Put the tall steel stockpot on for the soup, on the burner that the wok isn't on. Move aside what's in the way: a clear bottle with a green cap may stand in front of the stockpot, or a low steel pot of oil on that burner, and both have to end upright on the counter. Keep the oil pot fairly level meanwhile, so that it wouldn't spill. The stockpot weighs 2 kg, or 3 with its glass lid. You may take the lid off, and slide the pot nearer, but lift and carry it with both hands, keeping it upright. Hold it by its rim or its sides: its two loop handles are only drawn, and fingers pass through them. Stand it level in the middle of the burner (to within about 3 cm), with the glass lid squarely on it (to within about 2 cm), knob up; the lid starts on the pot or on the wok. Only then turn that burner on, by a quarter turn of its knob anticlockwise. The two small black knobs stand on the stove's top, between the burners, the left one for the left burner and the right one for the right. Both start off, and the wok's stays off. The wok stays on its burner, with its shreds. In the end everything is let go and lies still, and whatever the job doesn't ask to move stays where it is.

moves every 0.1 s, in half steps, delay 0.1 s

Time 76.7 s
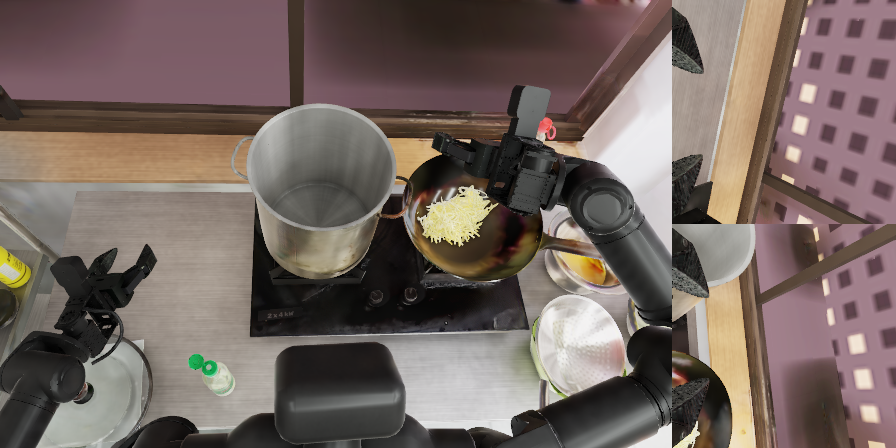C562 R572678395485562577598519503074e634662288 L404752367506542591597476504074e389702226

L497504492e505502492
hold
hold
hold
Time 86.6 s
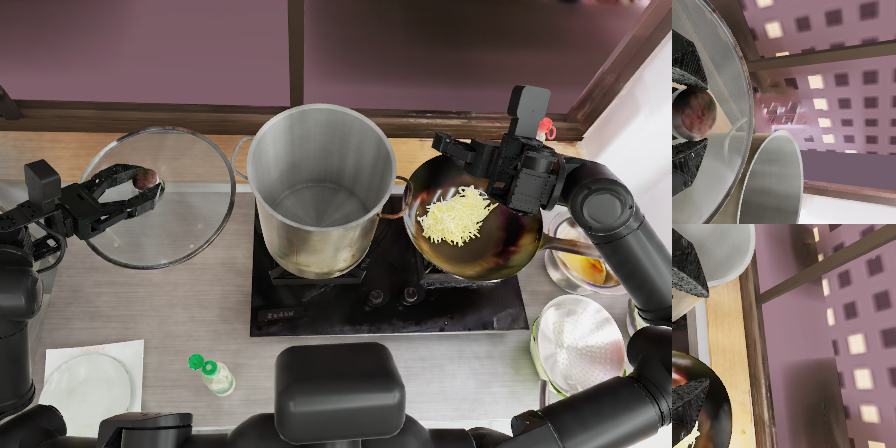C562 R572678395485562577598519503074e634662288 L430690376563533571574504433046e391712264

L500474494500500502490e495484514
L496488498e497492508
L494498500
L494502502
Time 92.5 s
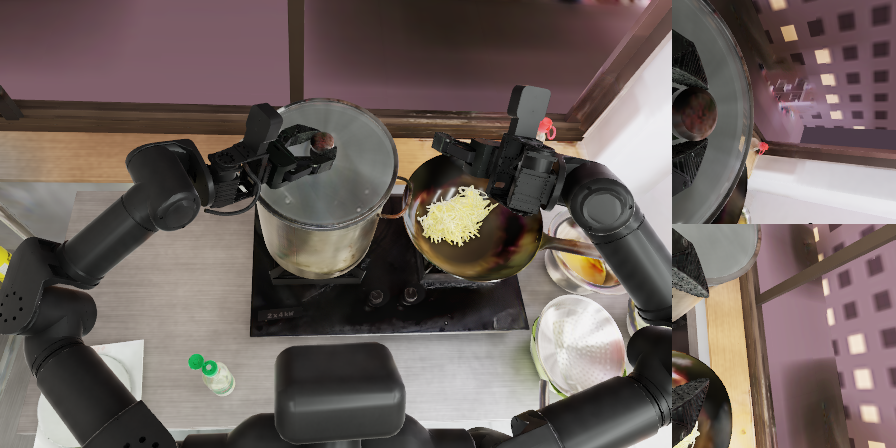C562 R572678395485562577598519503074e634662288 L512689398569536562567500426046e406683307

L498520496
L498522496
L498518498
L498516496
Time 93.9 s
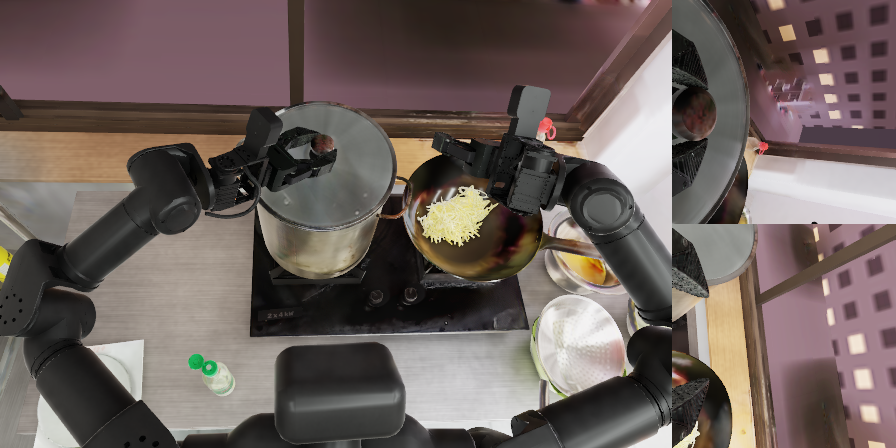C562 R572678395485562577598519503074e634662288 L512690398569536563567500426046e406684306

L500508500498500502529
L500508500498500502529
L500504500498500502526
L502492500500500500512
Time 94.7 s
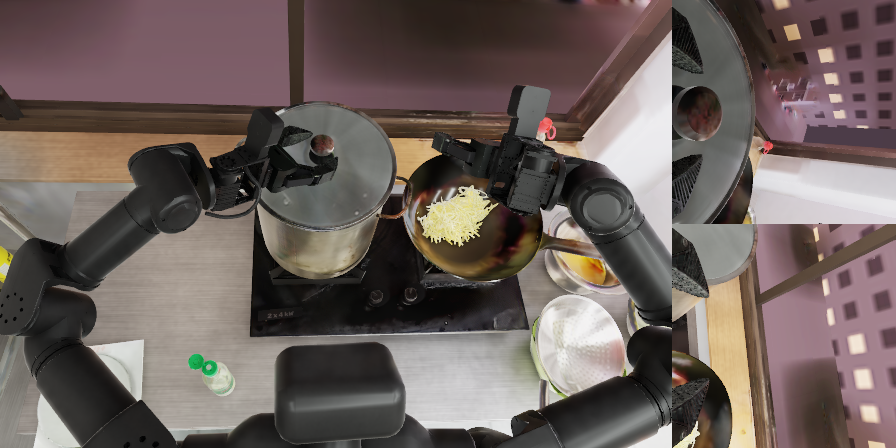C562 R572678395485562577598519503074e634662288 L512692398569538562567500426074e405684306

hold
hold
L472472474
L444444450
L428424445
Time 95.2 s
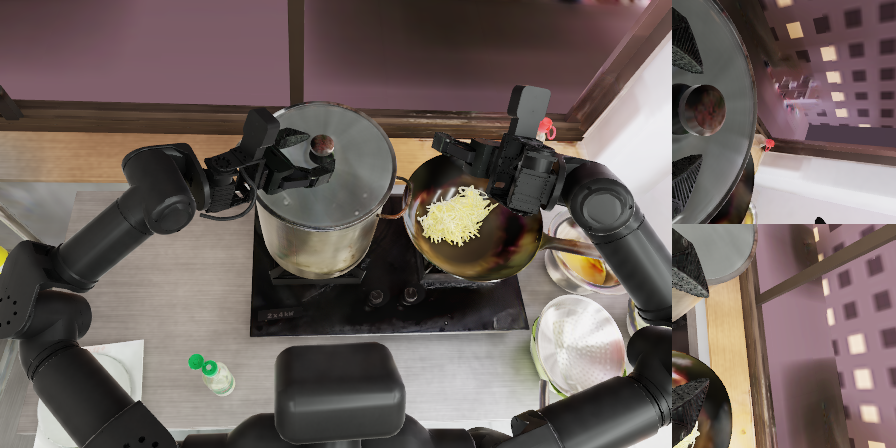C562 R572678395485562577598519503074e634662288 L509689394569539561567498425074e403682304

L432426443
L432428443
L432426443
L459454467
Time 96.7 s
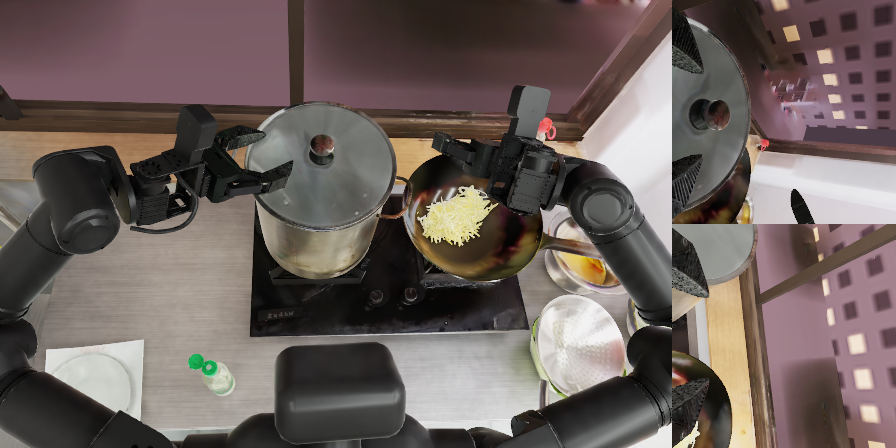C562 R572678395485562577598519503074e634662288 L492670379569538562567500426074e391674291

R497614488480514497500e499520508
R492666471470516496500e499530508
R492702444463518493500e499538508
R494718416457522493500e499544508
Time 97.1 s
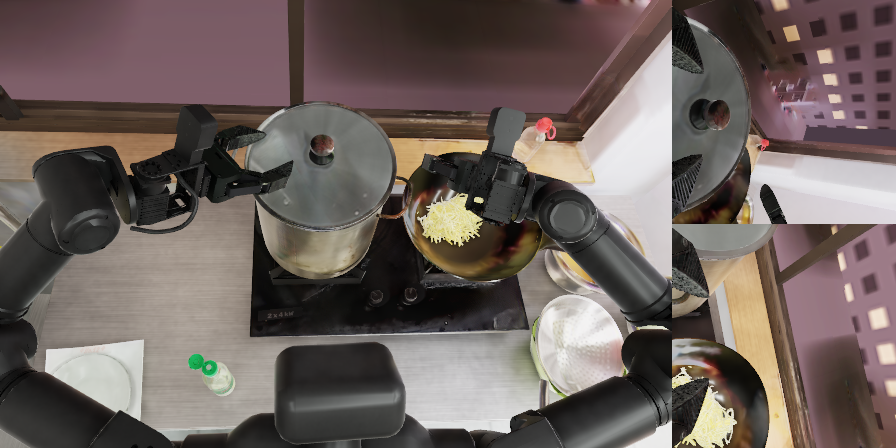C562 R573702392495573569598517489074e634666289 L492670379569538562567500426074e391674291

R496722386453524491500e498546504
R498710362453522491500e500546502
R497684350453518491500e500542498
R503648353459516491500e500538498
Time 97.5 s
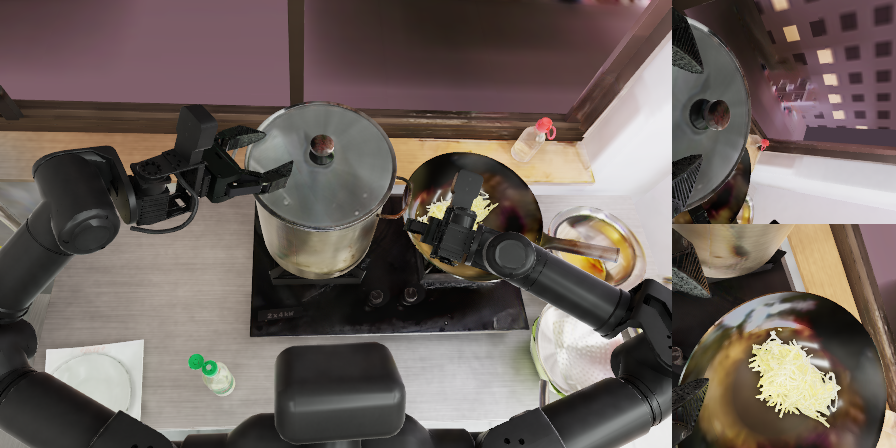C562 R573747365512591539594503465074e634675290 L492670379569538562567500426074e391674291

R503604379467512492500e500528496
R500562420480506495500e500518498
R498526466492502499500e500508500
R497508490
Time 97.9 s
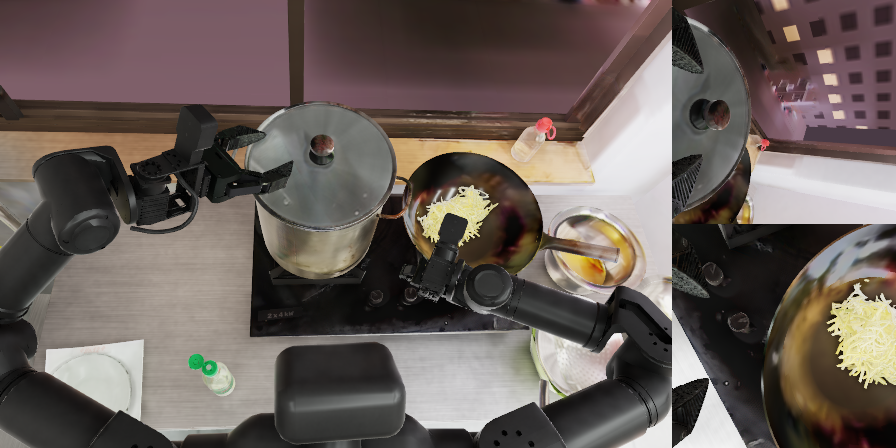C562 R574761349517595524591494460074e634680289 L492670379569538562567500426074e391674291

hold
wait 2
R496506498e496502506
R488516501500502500500e491506515
R476528504500506500500e482510529
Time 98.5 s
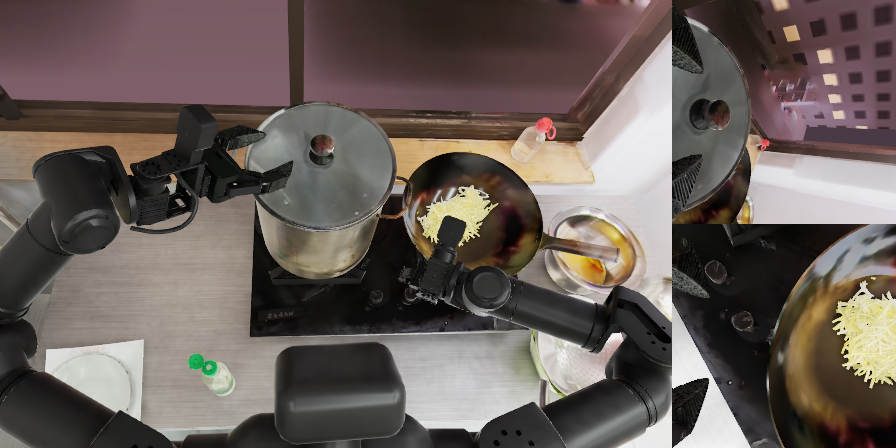C562 R574762348517596524591493459074e634680290 L492670379569538562567500426074e391674291

R466540504500506498500e471516542
R458550503500506498500e462520553
R454558501502508496500e454522557
R452564500504506494500e444524562
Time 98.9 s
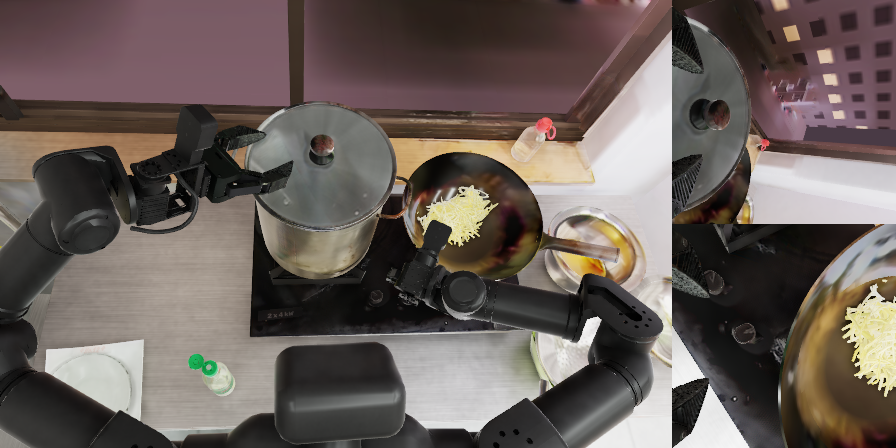C562 R566772350521595524587493452074e626684300 L492670379569538562567500426074e391674291

R448566496506504494500e437524565
R450562496508504493500e430524561
R452558498510504493500e424522558
R456550499514502493500e422522554
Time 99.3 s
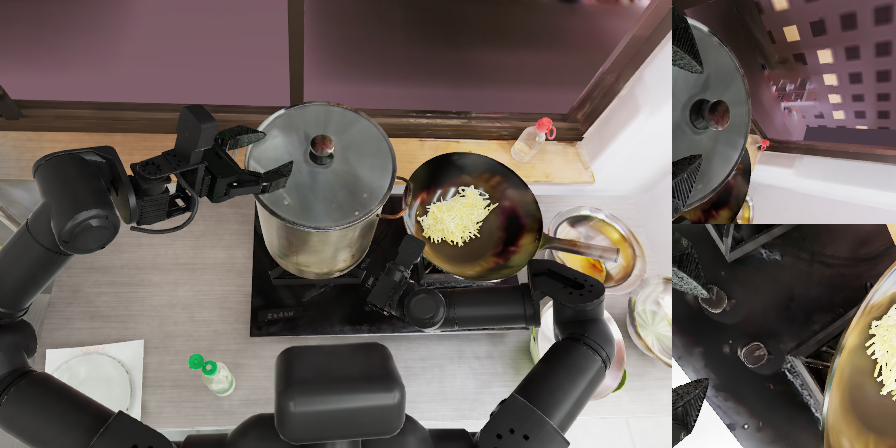C562 R558783350526593527585492447074e615688310 L492670379569538562567500426074e391674291

R458542499518500493500e421520548
R462536501518498495500e423518540
R466528500516496495500e428514533
R470518504516496497500e436510525
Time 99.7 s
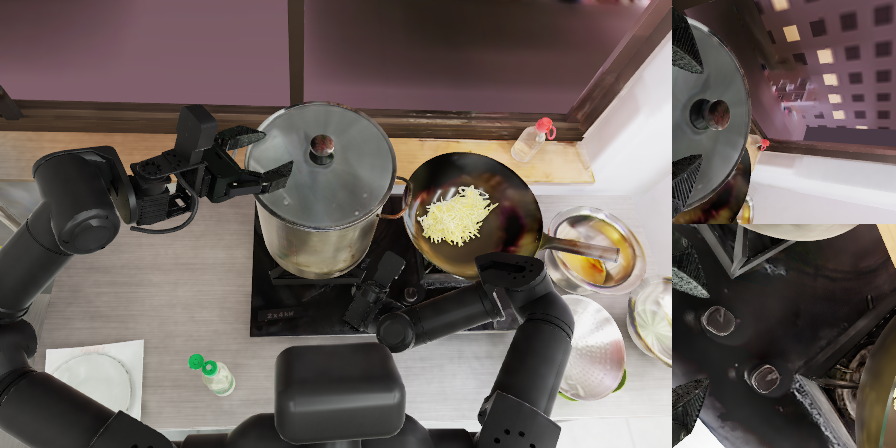C562 R550792351530587539583496445074e599692319 L492670379569538562567500426074e391674291

R474512506516496499500e447508520
R480508505512496499500e461506513
R488504503506496500500e476504508
R494500502e490500503
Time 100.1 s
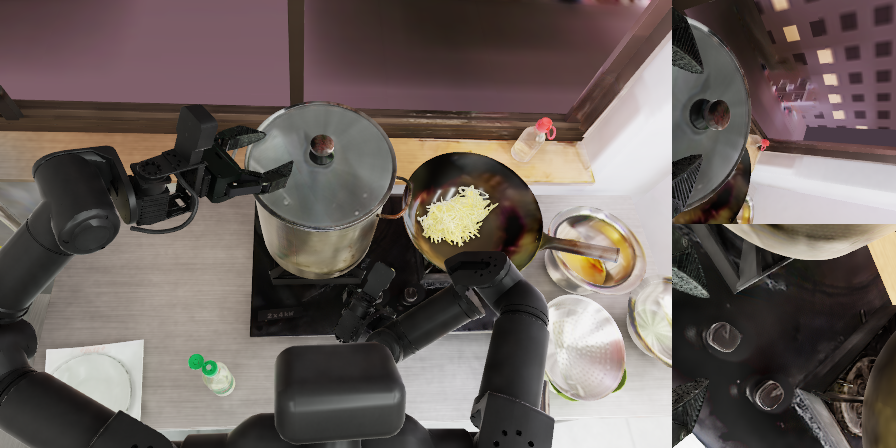C562 R546793351530583547584500446074e591694323 L492670379569538562567500426074e391674291

hold
hold
hold
hold
R502508504500500500477
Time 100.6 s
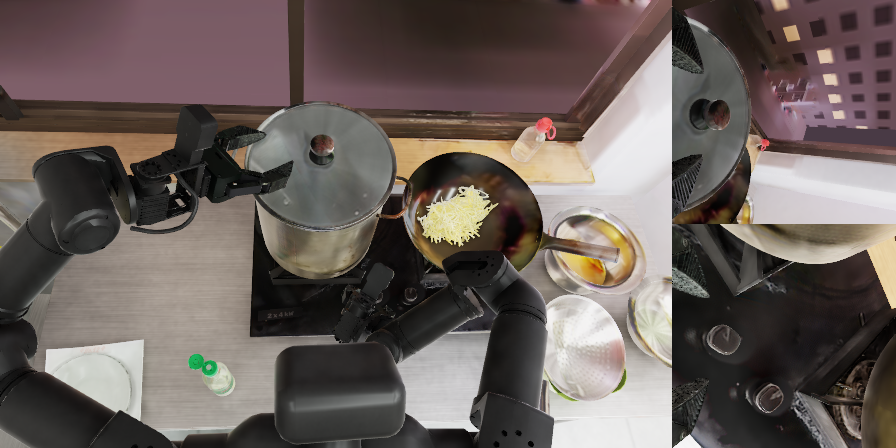C562 R546793352530583547585500447074e590694323 L492670379569538562567500426074e391674291

R505514508500500500477
R509518507500500498481e488498505
R509516507500502498492e484494507
R505510510
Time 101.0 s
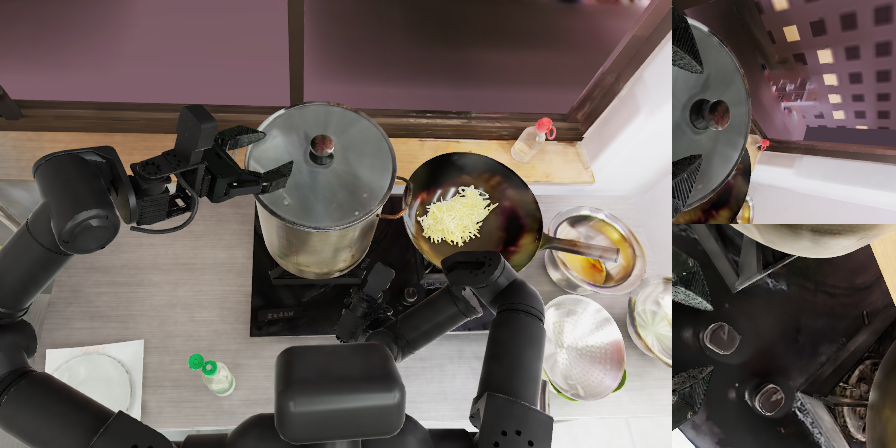C562 R548796353530583547584500446052e589694323 L492670379569538562567500426074e391674291

R503510510
R505512508
R504512504
R504508504e496494502
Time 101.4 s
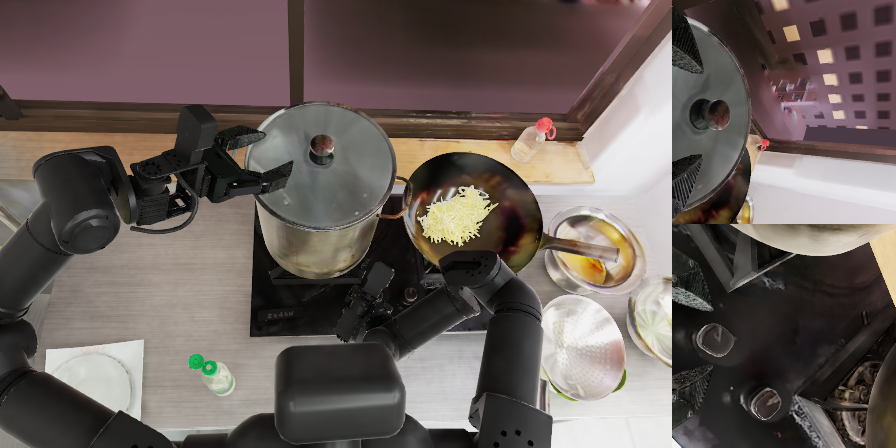C562 R548798355530583547585500447052e588694323 L492670379569538562567500426074e391674291

R504508504e494494504
R503504508
R505506508
R504508506
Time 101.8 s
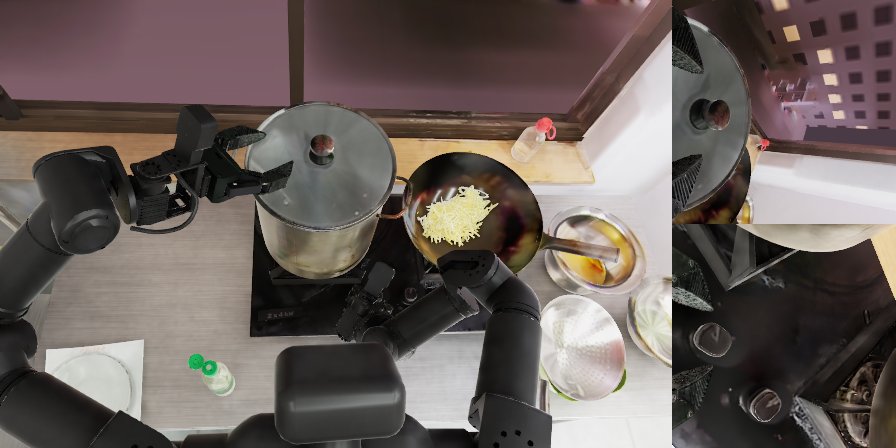C562 R549799356530583547585500447052e588694323 L492670379569538562567500426074e391674291

R506510504
R506510504
R506508504
R506508504
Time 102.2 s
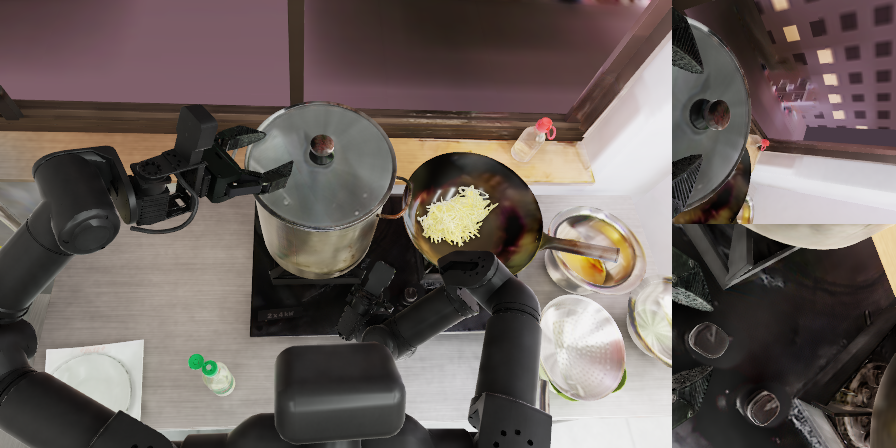C562 R549801356530583547585500447052e588695323 L492670379569538562567500426074e391674291

R504508504
R506508504
R504504502
R504502502
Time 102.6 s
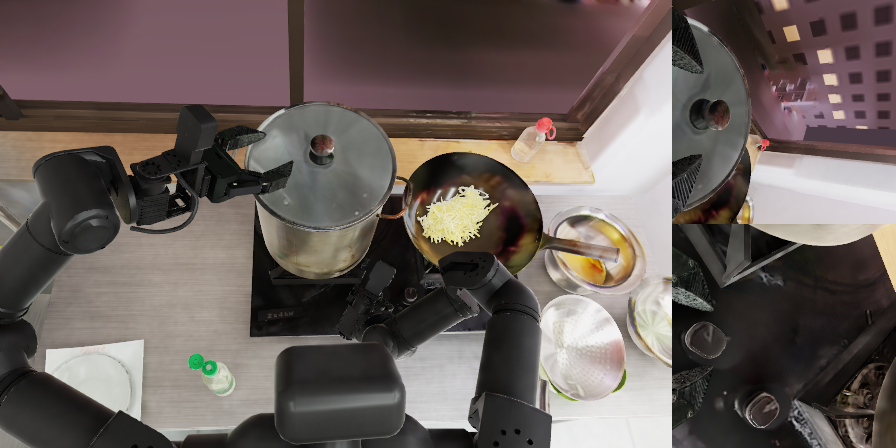C562 R550802357530583547585500447052e588695323 L492670379569538562567500426074e391674291

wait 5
R500500500500500502494
R500500500500500500494
R500500498500500500487
R498500498500498500487
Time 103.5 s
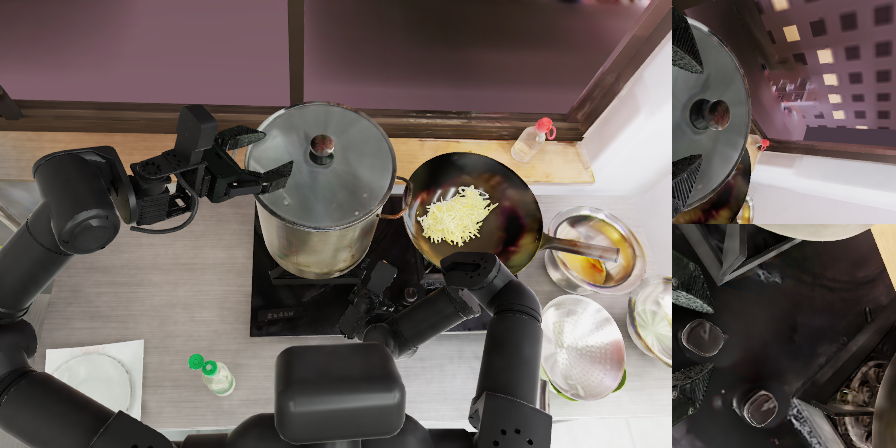C562 R550802357530583547584500446045e589695323 L492670379569538562567500426074e391674291

R498500498500498500487
R498500500500500500487
R498500500500500500487
R500500500500500500487
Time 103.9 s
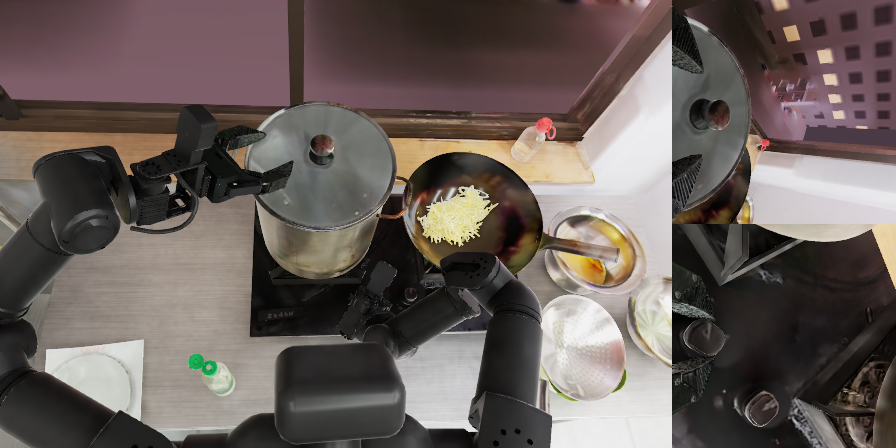C562 R550802357530583547584500446033e589695323 L492670379569538562567500426074e391674291

R500500500500500500494
R500500500500500500494
R500500500500500500494
R500500500500500500504
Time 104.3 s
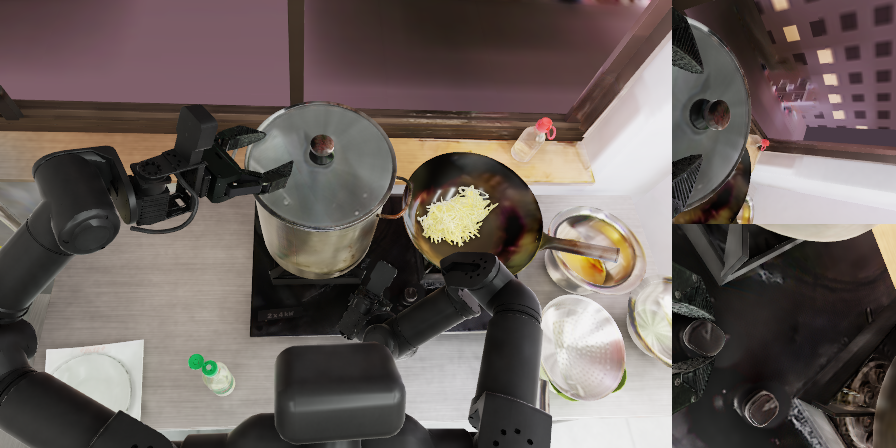C562 R550802357530583547584500446033e589695323 L492670379569538562567500426074e391674291

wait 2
R500500500500496500500
R500500500500490500500
R498500500500484500500
R498500500500480500500
R500500500500478502500
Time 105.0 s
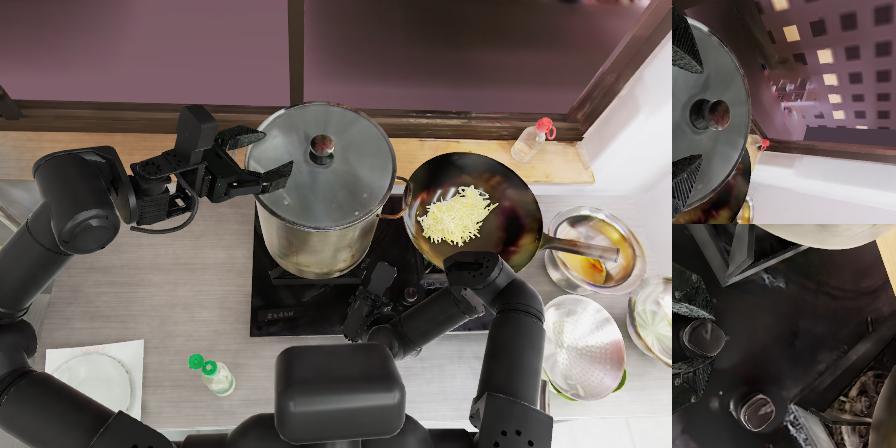C562 R550802357526583550589499455033e591693323 L492670379569538562567500426074e391674291

R500500500500478502500
R500500500500478500500
R500498502500478500500
R500498502500478500500
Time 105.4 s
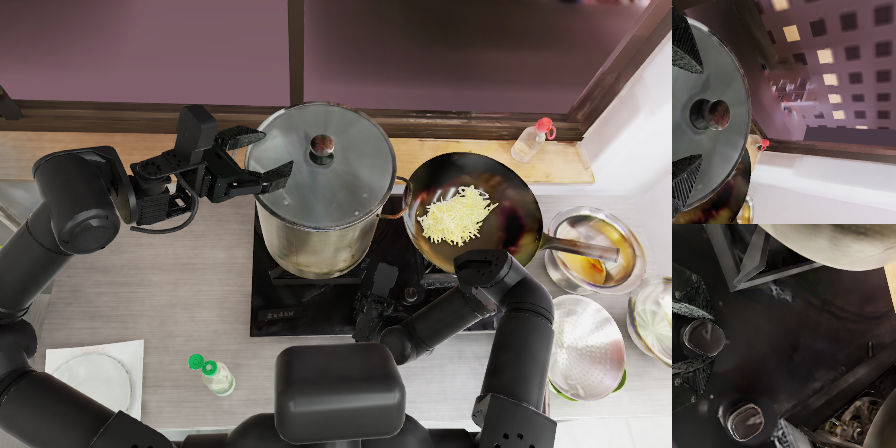C562 R550803357517583553595500470033e594690322 L492670379569538562567500426074e391674291

R500498500500480500500
R500500500500480500500
R500500500500478500500
R500498500500478500500
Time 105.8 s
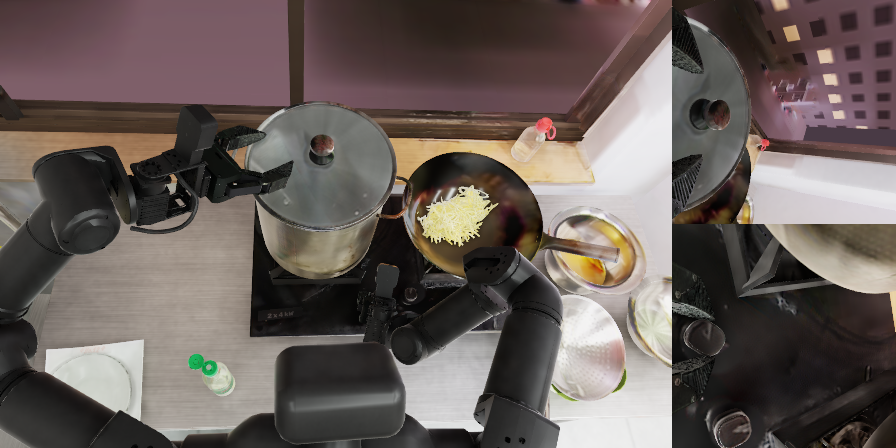C562 R550803357509583555599500485033e597686322 L492670379569538562567500426074e391674291

R500498500500478500500
R500498500500480500500
R500498500500480500500
R500500500500478500500
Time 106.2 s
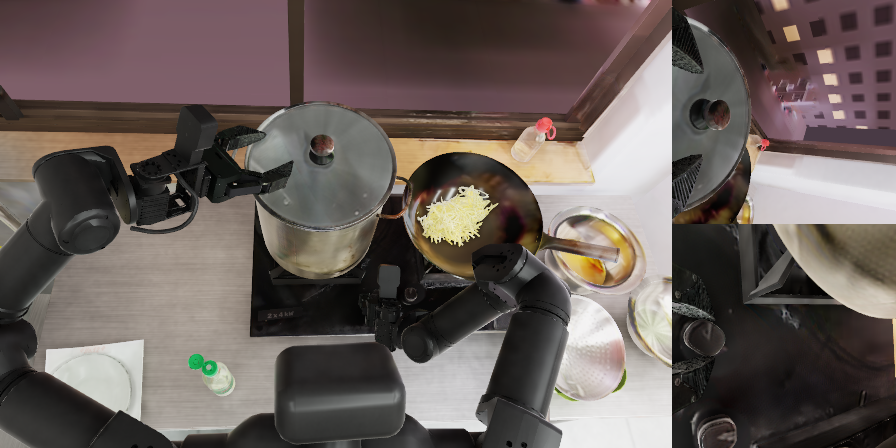C562 R549803357500583556600500500033e599682322 L492670379569538562567500426074e391674291

R500500500500478500500
R500498500500480500500
R500498500500480500500
R500498500500478500500
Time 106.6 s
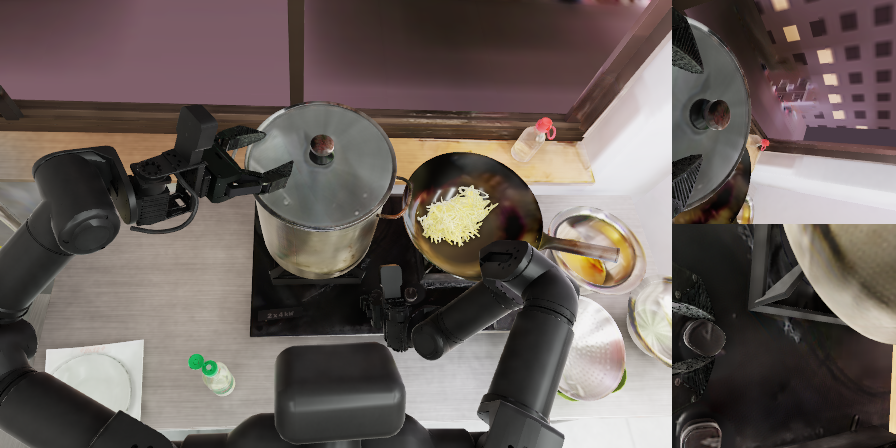C562 R549803357492583555599499515033e600678322 L492670379569538562567500426074e391674291

R500498500500478500500
R500498500500478500500e521488490
R500500500500478500500e523492488
R500498500500482502500
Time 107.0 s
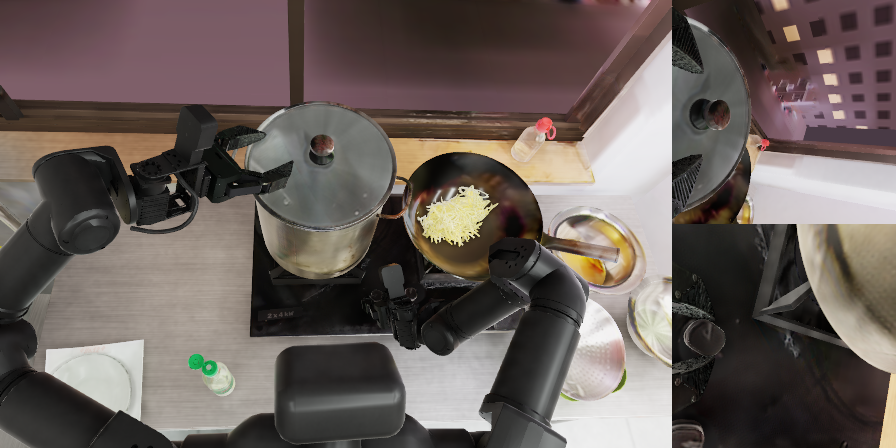C562 R549803357484583554595499530033e602675321 L492670379569538562567500426074e391674291

R500498500500480502500
R500500500500478500500
R500500500500480500500
R500498500500480500500e523496486
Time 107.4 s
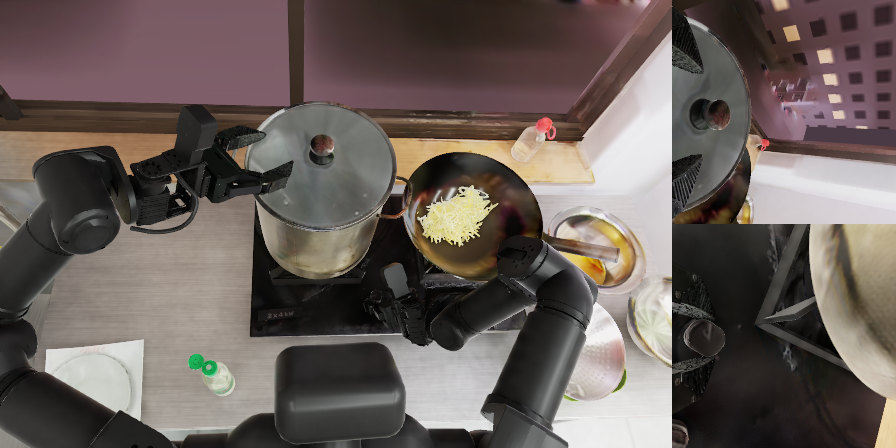C562 R549803357475583550589500545033e605673320 L492670379569538562567500426074e391674291

R500498500500478500500e529498484
R500498502500480502500
R500500500500480500500
R500500500500480500500
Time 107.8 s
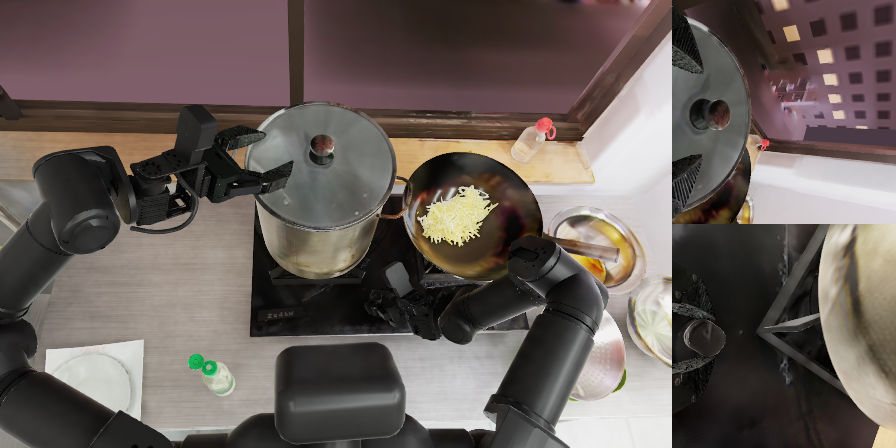C562 R549803357468583546582500557033e607672318 L492670379569538562567500426074e391674291

R500500500500480500500e519500489
R500498500500480500500e523502486
R500498500498482502500
R500500500500480500500
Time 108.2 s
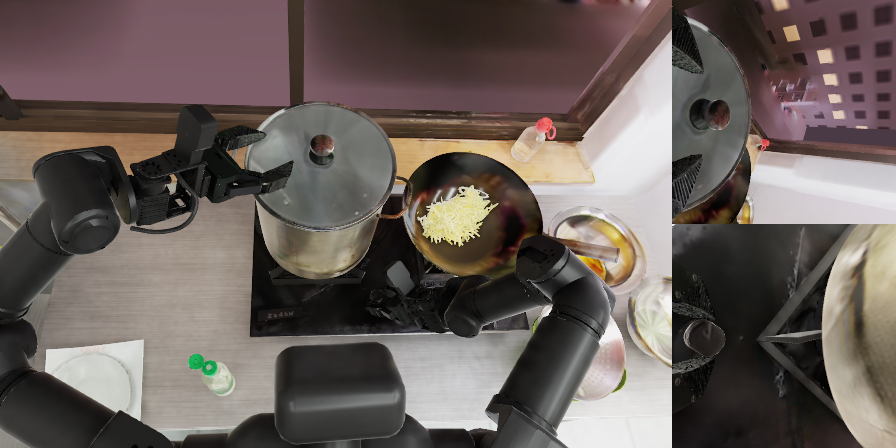C562 R548803357461583540571500570033e609671317 L492670379569538562567500426074e391674291

R500500500500480500500
R500500500500480500500e513502491
R500498500500478500500e517506489
R500498500500486502500
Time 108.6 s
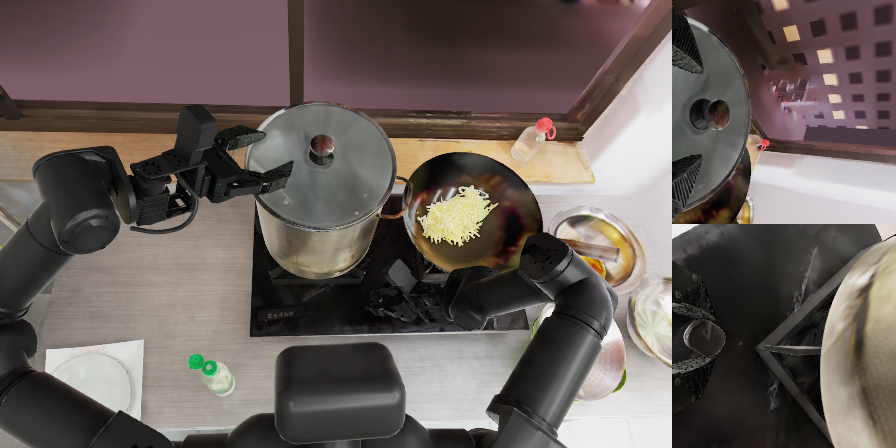C562 R548803356455583533559500581033e610671316 L492670379569538562567500426074e391674291

R500500500500490500500
hold
Re508504495
Re508504493
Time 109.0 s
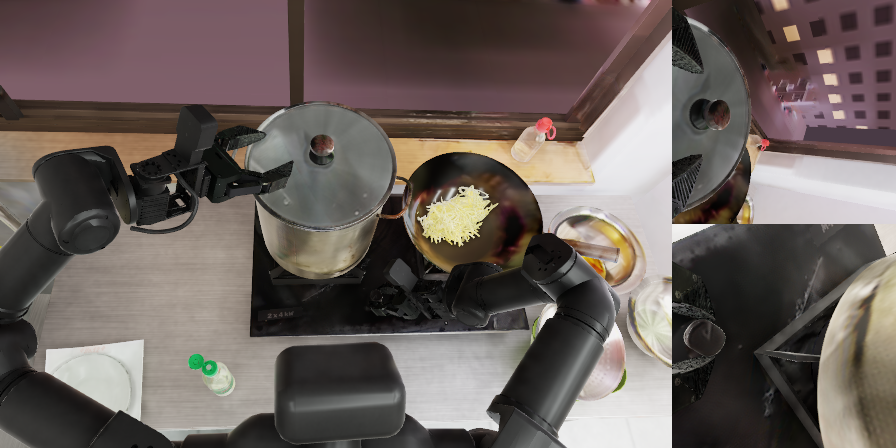C562 R548803356454583531555500584033e611671316 L492670379569538562567500426074e391674291

hold
hold
hold
R500500500500500500526
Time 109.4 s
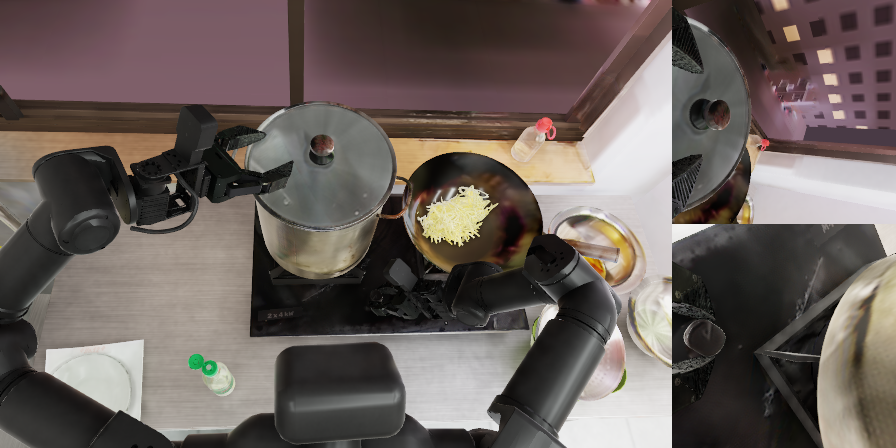C562 R548803356454583531555500584033e612671315 L492670379569538562567500426074e391674291

R500500500500500500526
R502500500500500500521
R502500500500500500509
hold
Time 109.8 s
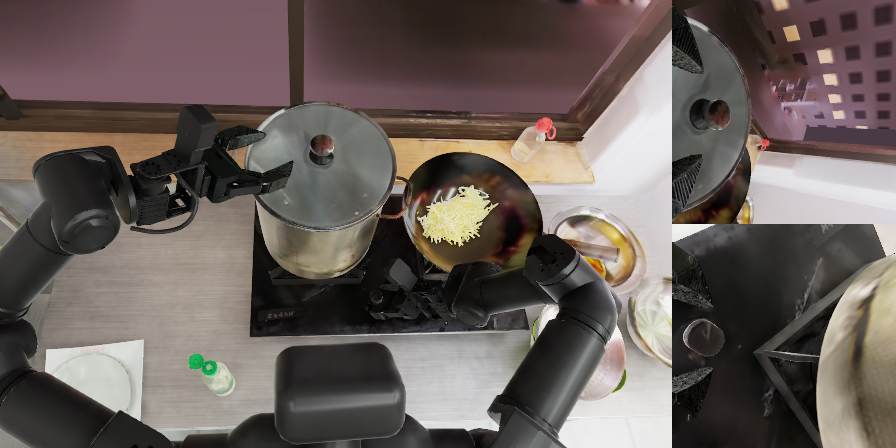C562 R548803356454583531555500584057e612671315 L492670379569538562567500426074e391674291

hold
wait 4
R504484494
R509468485
R514444477500504500500
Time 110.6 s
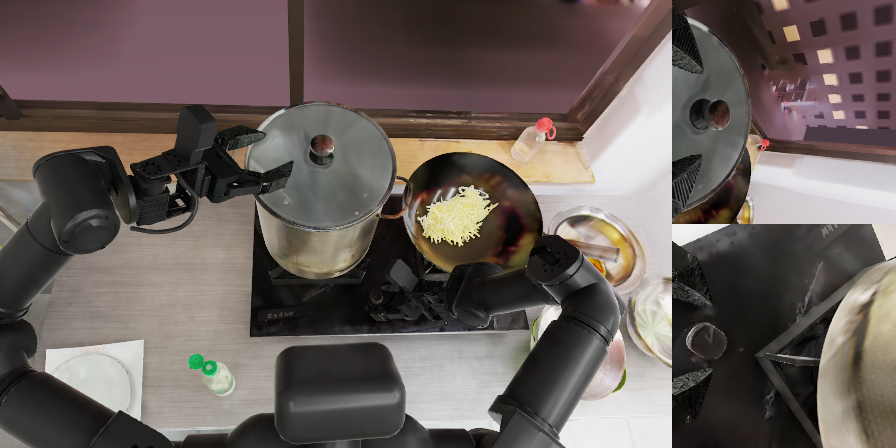C562 R549800354453583530555500584058e615669312 L492670379569538562567500426074e391674291

R518428467502510500500e558454446
R513420463502514502500e567460429
R509418461502518504500
R509420463502520502500
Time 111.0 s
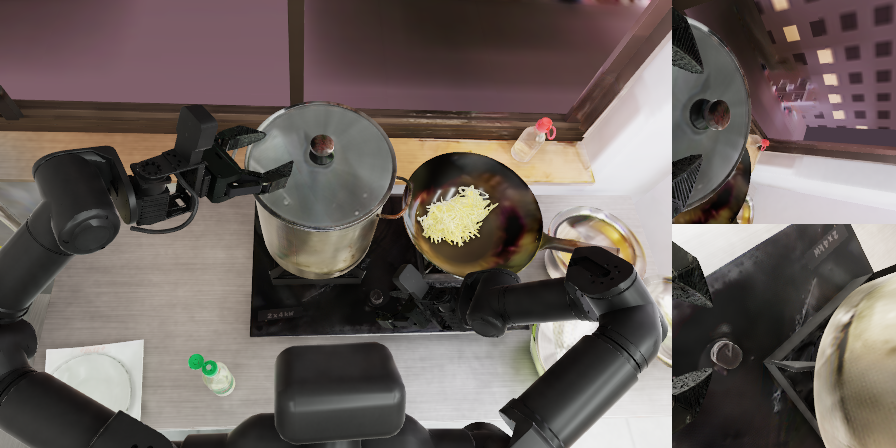C562 R552786345457583534562500579058e625661302 L492670379569538562567500426074e391674291

R509420459500520502500
R503448480502512502500e543500433
R498478502e525516464
R496494506
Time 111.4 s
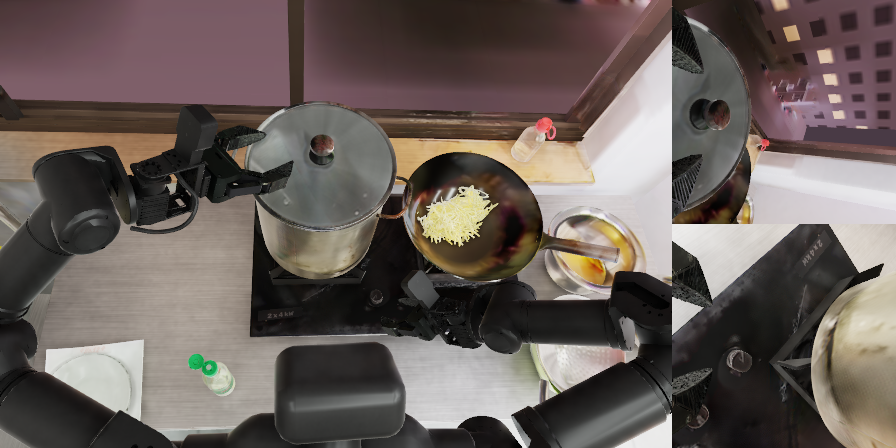C562 R554777340460583538568500573058e632658291 L492670379569538562567500426074e391674291

hold
hold
hold
hold
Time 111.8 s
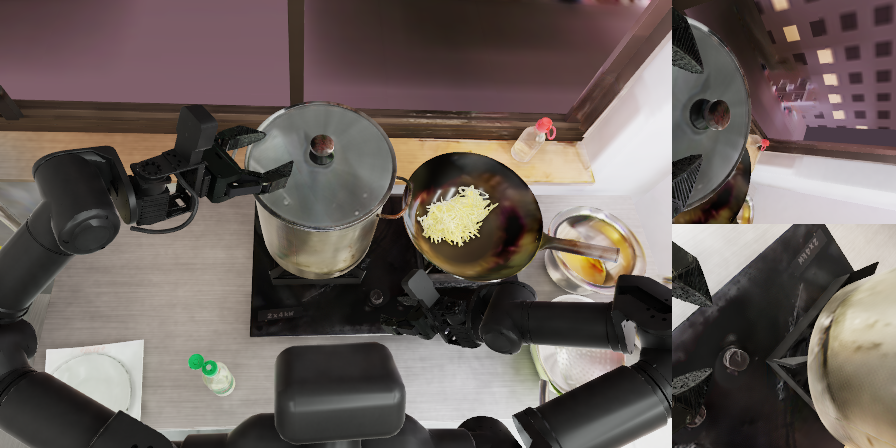C562 R553776340460583538569500573058e633659290 L492670379569538562567500426074e391674291

hold
hold
hold
hold
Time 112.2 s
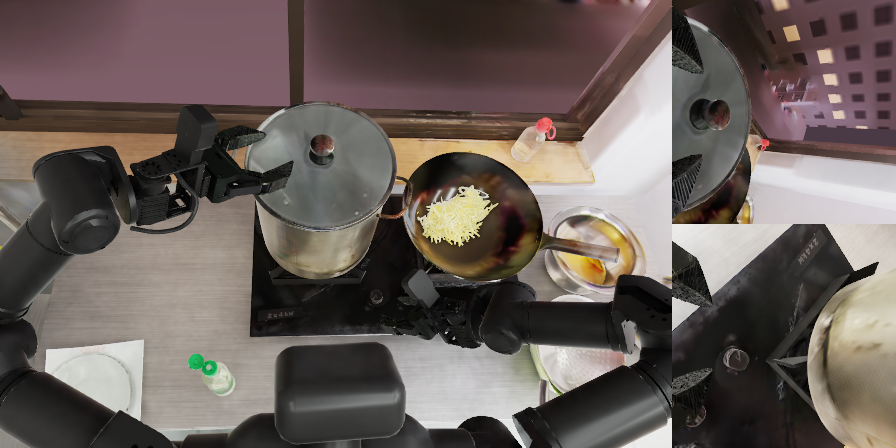C562 R553776340460583538569500573058e633659290 L492670379569538562567500426074e391674291

hold
hold
hold
hold
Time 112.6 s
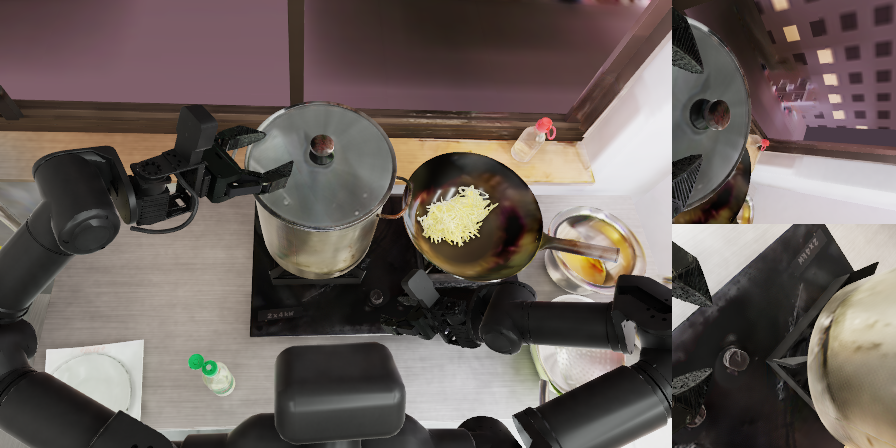C562 R553776340460583538569500573058e633659290 L492670379569538562567500426074e391674291

hold
hold
hold
hold
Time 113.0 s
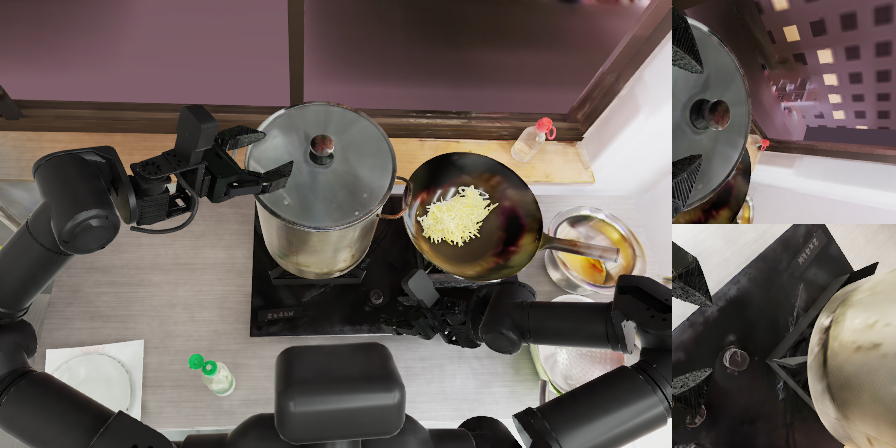C562 R553776340460583538569500573058e633659290 L492670379569538562567500426074e391674291

done
